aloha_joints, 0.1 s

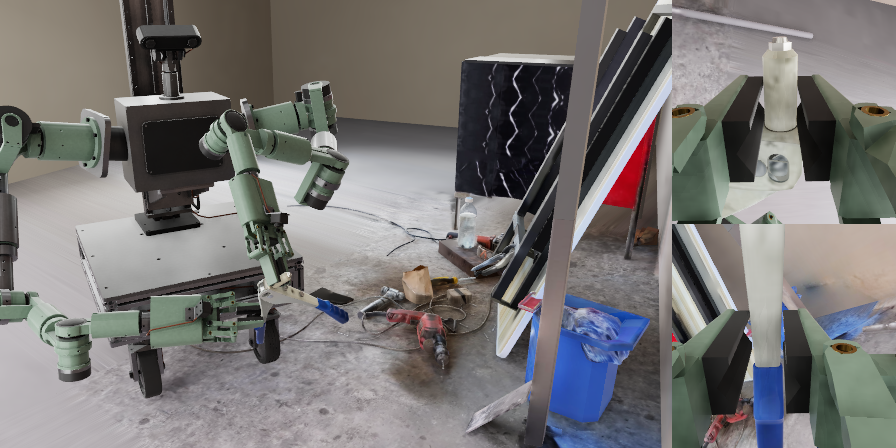R joints 131 -83 -90 -58 99 64 -44, 691 -34 465, 26 96 -6, 77 -24 -59, 17. L joints 2 103 -36 -58 -26 94 -103, 772 -17 578, 70 -5 -71, 36 -83 41, 16. Torso joints 46. Base. Camera 1662 -388 1028, -82 45 -34, 48 88 0
[0.028, 1.805, -0.629, -1.012, -0.459, 1.639, -1.802, 0.21, 2.290, -1.440, -1.568, -1.016, 1.726, 1.121, -0.760, 0.22, 0.046, 0.000, 0.000, 0.000]

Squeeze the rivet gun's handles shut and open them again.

[0.028, 1.805, -0.629, -1.012, -0.459, 1.639, -1.802, 0.00, 2.290, -1.440, -1.568, -1.016, 1.726, 1.121, -0.760, 0.14, 0.046, 0.000, 0.000, 0.000]
